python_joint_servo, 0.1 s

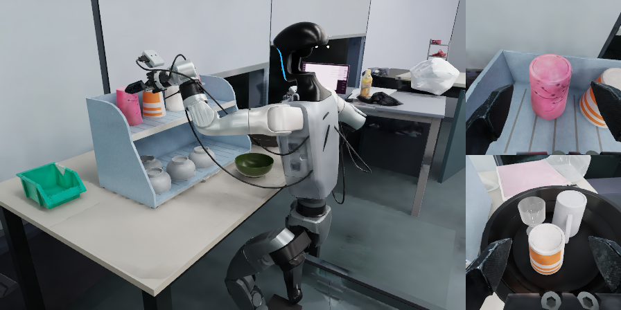R joints 26 -49 -52 -20 60 43 12, 235 -396 146, 90 -17 -41, -19 -98 -2, 83. L joints -86 43 -8 18 -74 69 49, 464 186 324, 94 12 -31, 12 -99 -1, 83. Camera -343 922 528, 49 -78 -37, -85 -53 0
right.servo_j([0.453, -0.855, -0.914, -0.341, 1.049, 0.750, 0.210])
right.gripper.move(0.083)
left.servo_j([-1.503, 0.749, -0.138, 0.308, -1.295, 1.207, 0.853])
left.gripper.move(0.083)

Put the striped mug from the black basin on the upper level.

right.servo_j([0.473, -0.857, -0.923, -0.350, 1.042, 0.749, 0.214])
right.gripper.move(0.084)
left.gripper.move(0.084)
